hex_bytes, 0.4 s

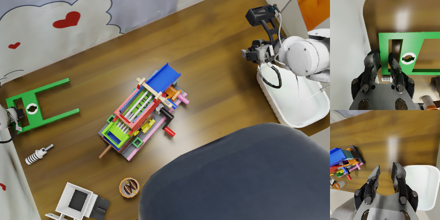R 244 850 361, -36 84 40, 91 22 36, 33. L -480 975 196, -14 96 25, 94 5 35, 22. Camera 1030, 0 98 21, 100 0 0

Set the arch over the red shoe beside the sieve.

800800800800800800B958AF9116096F1942B3FFFF
